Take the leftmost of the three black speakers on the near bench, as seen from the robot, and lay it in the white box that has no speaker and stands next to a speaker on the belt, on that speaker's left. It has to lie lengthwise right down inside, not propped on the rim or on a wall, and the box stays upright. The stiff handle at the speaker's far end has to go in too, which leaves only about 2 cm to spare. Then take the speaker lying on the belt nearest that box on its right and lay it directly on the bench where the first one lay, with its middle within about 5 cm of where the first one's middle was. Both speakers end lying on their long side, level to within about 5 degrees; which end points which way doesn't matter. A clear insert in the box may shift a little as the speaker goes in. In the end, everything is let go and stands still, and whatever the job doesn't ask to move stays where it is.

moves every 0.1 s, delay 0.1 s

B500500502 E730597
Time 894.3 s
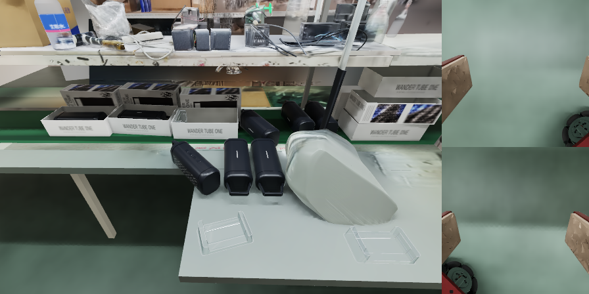C536 R604720274499593536600500502074e609632180 L398723271497594533600503499074e394631179 E509541

L502500502 E730596
L502500502 E684550
E616511
E542501
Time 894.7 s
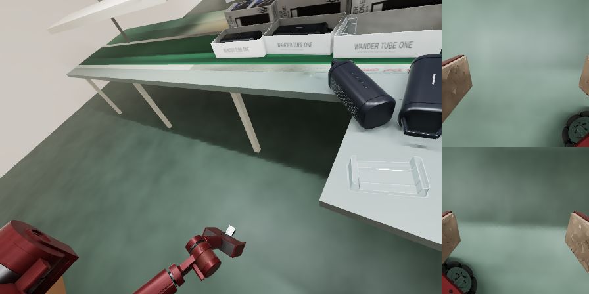C545 R608719212519593530585500448074e561631130 L433722321516594529584503445074e380630246 E539556

E507501
hold
hold
L495501502e499500501
L481504508499500503500e495499506
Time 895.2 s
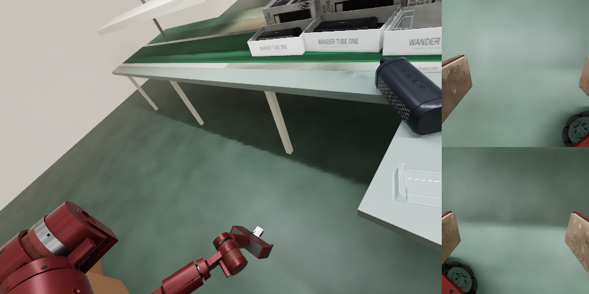C541 R603717196523593527577500436074e546629120 L445720328520594527575503434074e382628261 E546556

L462506517498499507500e491499513
L443507525496498509500e487498517
L430504530495498510500e483496522
L420498534494497510500e479494526
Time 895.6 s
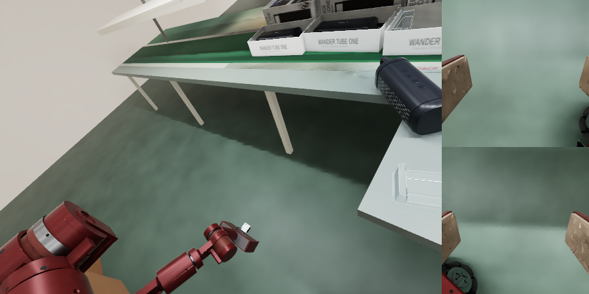C541 R603717196523593527577500436074e546629120 L423722337507597522575509435074e376627268 E546556

L414491536492496509500e477491529
L412482537492495506500e475488532
L416472536492495503500e473485532
L423462536493497499500e472481533
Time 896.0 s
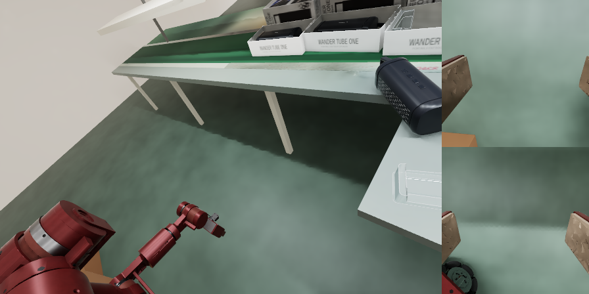C541 R603717196523593527577500436074e546629120 L385715352497600509578508438074e366622280 E546556

L432453536494497494500e472478533
L445444535496498489500e473475532
L459436535500501485500e474473529
L469427536504503482500e474471527
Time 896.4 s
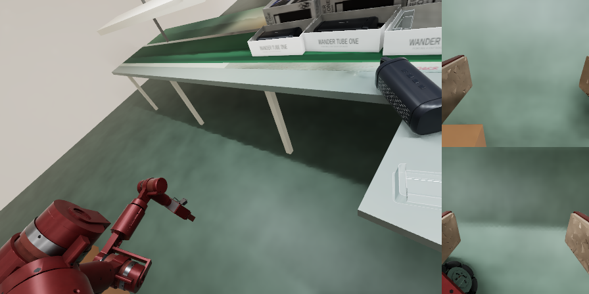C541 R603717196523593527577500436074e546629120 L361692367512599503578493438074e355612293 E546556

L479421535508505480500e477470524
L487414535512508479500e478469521
L493412532515510479500e480469519
L497411527518511480500e483471515
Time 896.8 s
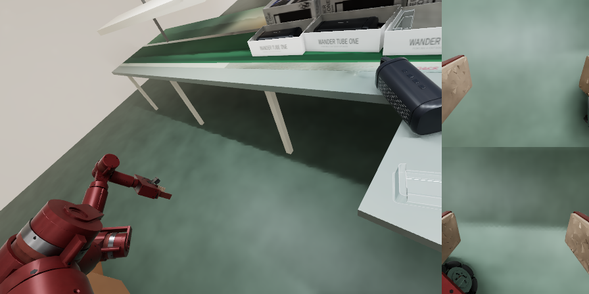C541 R603717196523593527577500436074e546629120 L354657381542589515565481426074e345599302 E546556

L499413521520512483500e485473511
L499416516520512485500e487475509
L499427511518510488500e489478508
L500441506516509491500e492483504
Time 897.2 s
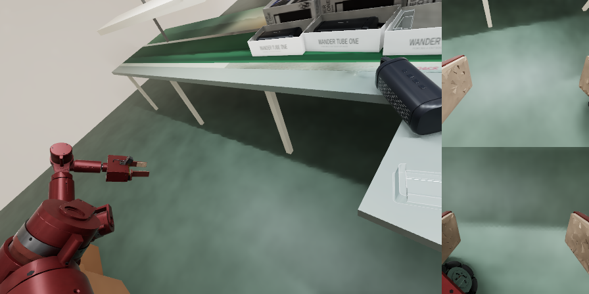C541 R603717196523593527577500436074e546629120 L354621388565570528547492412074e339589307 E546556

L499456503513506494500e494488503
L500474501507503496500e497493501
L500491500502502499500e499497501
L500498500
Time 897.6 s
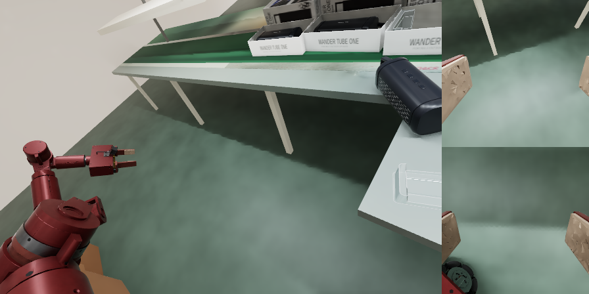C541 R603717196523593527577500436074e546629120 L354609389571562532541500409074e337585308 E546556

hold
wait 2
B505499496
B509497493
B514495490
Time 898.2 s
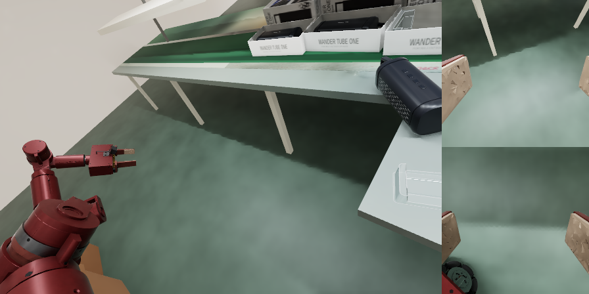C541 R604717196523593527577500436074e546629121 L354609389572562532541500409074e339585309 E546556

B517494489
B518493488
B519493487
B519493487
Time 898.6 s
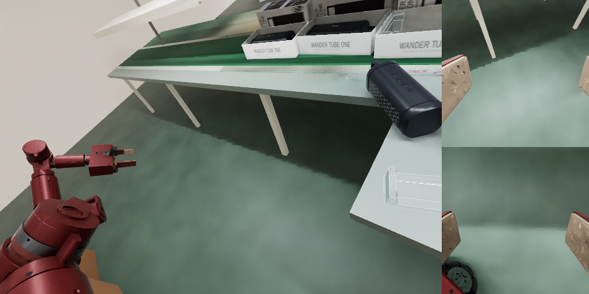C541 R605714192523593527577500436074e547626117 L356606387572562531540500408074e340582306 E546556

B519493487
B518493487
B518493488
B518494488
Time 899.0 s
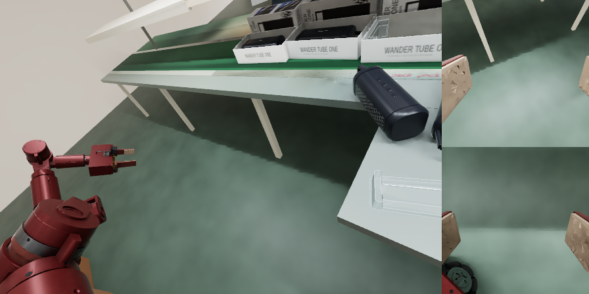C542 R602719195523593527576500435074e544630120 L355611391572562531539500408074e338587311 E546556

B518494487
B518494487
B518493487
B518493487
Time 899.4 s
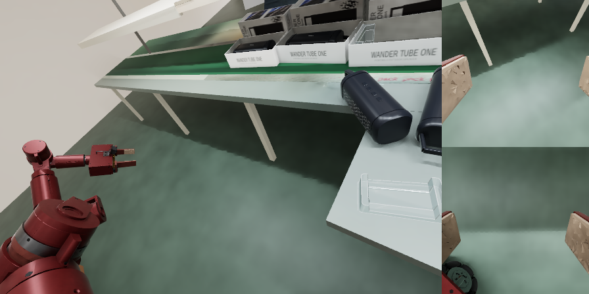C541 R606718199522593528578500437074e550630122 L354610388571562533542500409074e339586307 E546556

B519493488
B519493488
B519493488
B519493487
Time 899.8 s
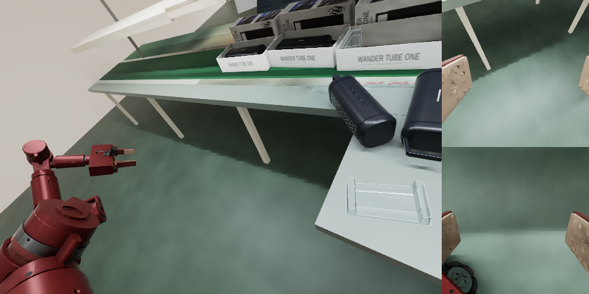C542 R607718198523593528578500437074e550630122 L356610390571562532541500409074e341586309 E546556

B518493487
B518493487
B518494487
B518494488
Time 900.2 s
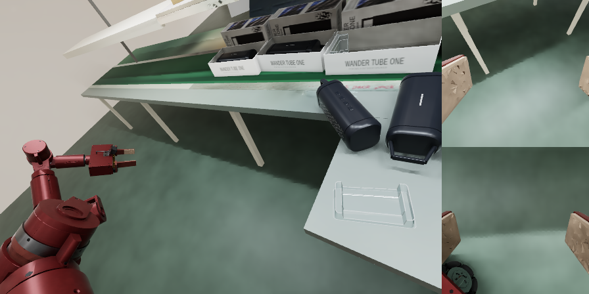C542 R606718197523593528577500437074e548630122 L356610390571562532541500409074e340586309 E546556

B518494488
B519493488
B519493487
B519493487
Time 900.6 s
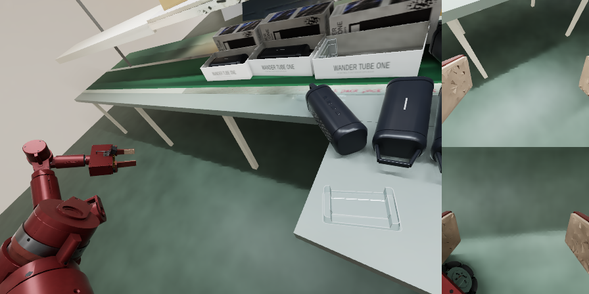C541 R606718197523593527577500436074e548630122 L358610392572562531540500408074e341586311 E546556

B519493487
B518493487
B518493488
B518494488
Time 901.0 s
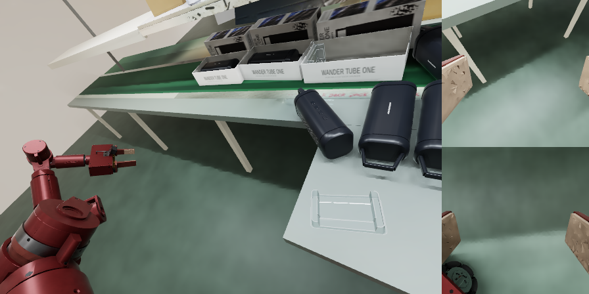C541 R604717199523593528577500437074e547628124 L355609392572562532541500409074e338585311 E546556

B518494487
B518494487
B519493487
B519493488
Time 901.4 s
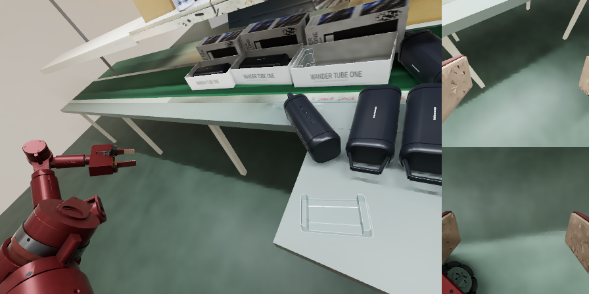C541 R605718195523593527577500436074e548629119 L356610388572562531540500409074e340586308 E546556

B519493488
B519493488
B518494487
B518494487
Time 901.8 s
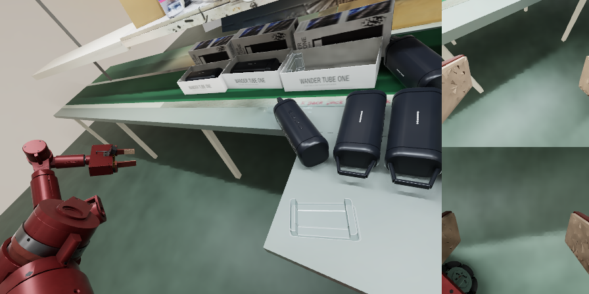C541 R607721196523593527577500436074e549632120 L358612389572562532541500409074e341588308 E546556

B518494487
B518493487
B519493487
B519493487
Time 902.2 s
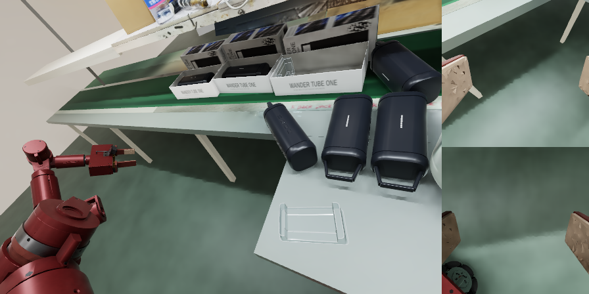C541 R606715201523593528577500437074e549626126 L356607394571562532541500409074e340583313 E546556

B519493488
B519494488
B518494488
B518494487
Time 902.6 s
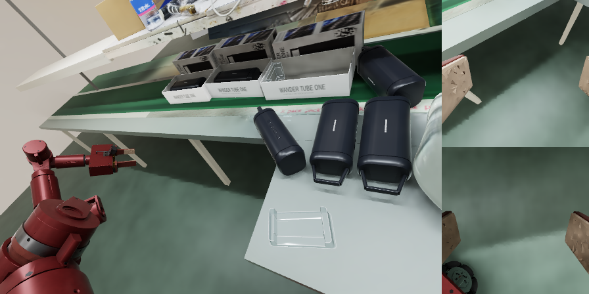C541 R604719196523593527577500436074e547630120 L356611390572562531540500409074e339587309 E546556

B518494487
B518493487
B519493487
B519493488
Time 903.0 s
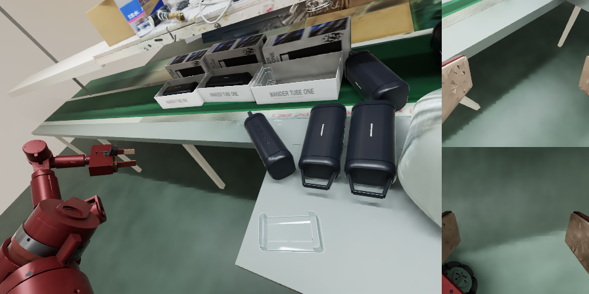C542 R606718198522593528578500437074e549630122 L355610389571562532541500409074e339586308 E546556

B519494488
B519494488
B518494488
B518494487
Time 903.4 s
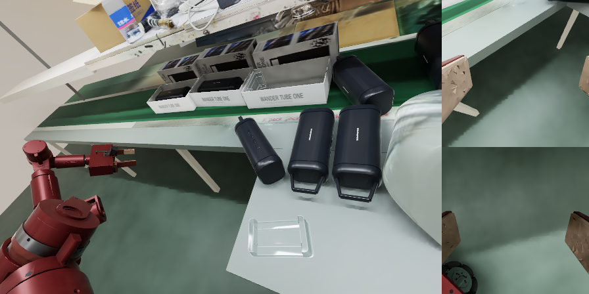C542 R607724194523593528577500437074e549636119 L356616387571562532541500409074e340592306 E546556

B518493487
B518493487
B519493487
B519494488
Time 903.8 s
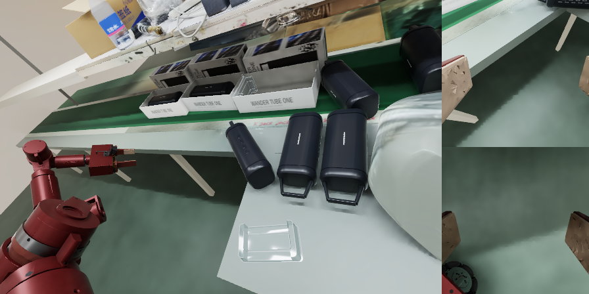C541 R606716199523593528577500437074e549628123 L356608391571562532541500409074e340584310 E546556

B519494488
B519494488
B518494488
B518494487
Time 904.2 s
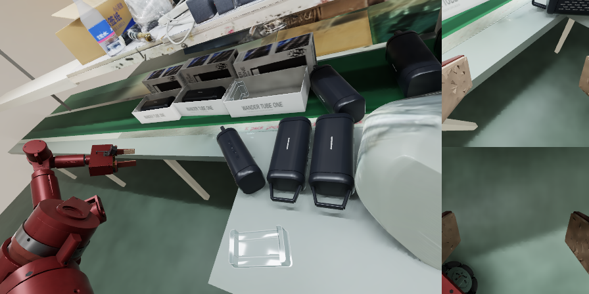C541 R605719195523593527577500436074e547631120 L356611389572562531540500409074e340587308 E546556

B518494487
B519493487
B519493487
B519493487
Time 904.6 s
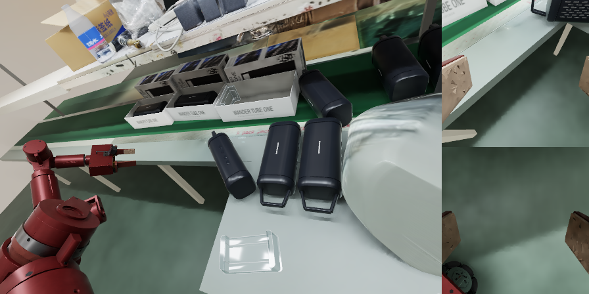C541 R605719199523593527577500436074e547631124 L356611393572562531540500409074e340587312 E546556

B519494488
B519494488
B518494488
B518494487
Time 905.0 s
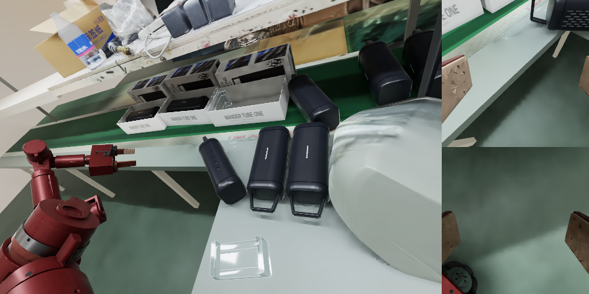C541 R607718198523593528578500437074e550629122 L356610389571562532541500409074e340585308 E546556

B518494487
B518494487
B519494487
B519493488
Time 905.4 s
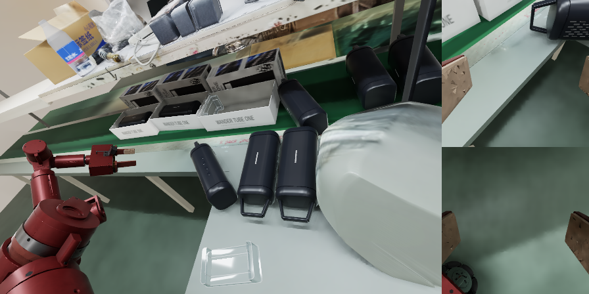C542 R605718196523593528577500437074e548630121 L355610389571562532541500409074e339586308 E546556

B519493488
B519493487
B519494487
B518494487
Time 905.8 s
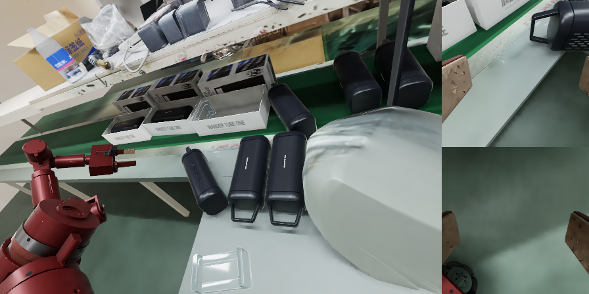C541 R607716196523593528577500437074e550628120 L357608388571562532541500409074e341584307 E546556

B518494488
B518494488
B519494488
B519494487
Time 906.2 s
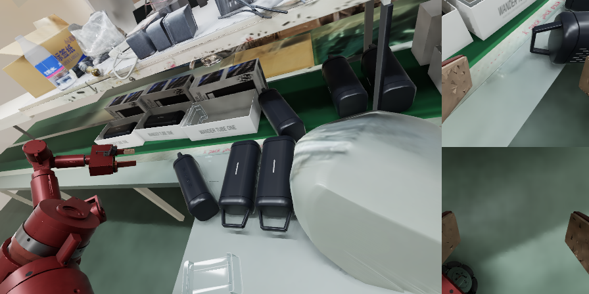C541 R601715193523593528578500437074e544627117 L350607384571562532541500409074e335583303 E546556

B519494487
B519494487
B518494487
B514495491
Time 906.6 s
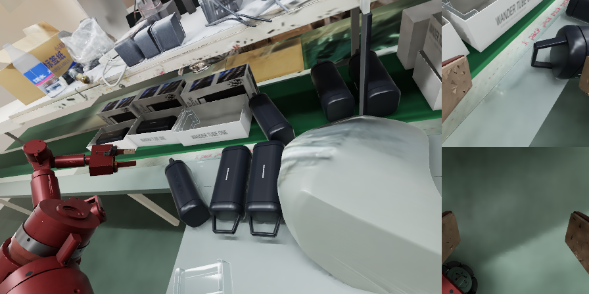C541 R607719197523593528577500437074e549630122 L357611390571562532541500409074e340586308 E546556

B509497494
B505499497
hold
hold
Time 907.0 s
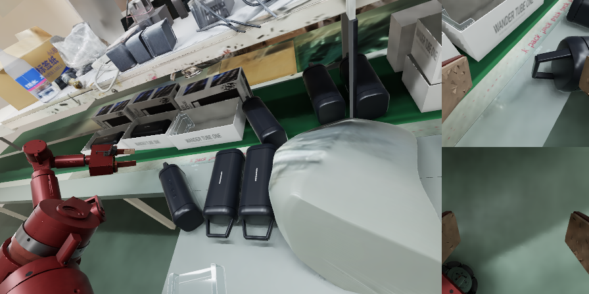C541 R605718197523593527577500436074e547630122 L355610391572562532541500409074e339586310 E546556

hold
hold
L504504497500500501473
L508508493499501502474
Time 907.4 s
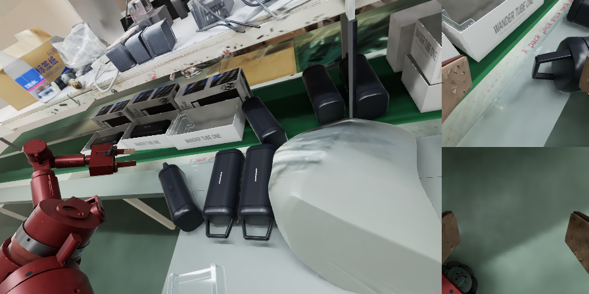C541 R604718197523593528578500437074e547629121 L354609388571563532541501409056e338587307 E546556

L513513488498501503483
L516517486498501505488
L519522485497501507481
L522525484497500508483
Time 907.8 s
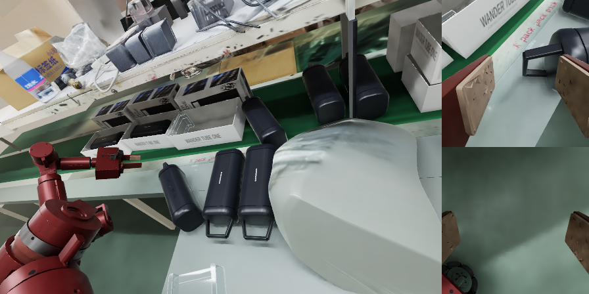C541 R604718197523593528578500437074e547629121 L361616383566569529540500408030e341594303 E546556

L519524488497498508480
L516522492496496507484
L511516497497496506485
L507511500498497505489
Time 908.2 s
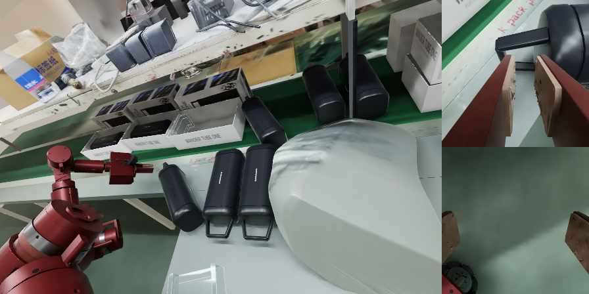C541 R604718197523593528578500437074e547629121 L368625379557577528544500410000e344601298 E546556

L504506500498498502500
L502502500
hold
hold
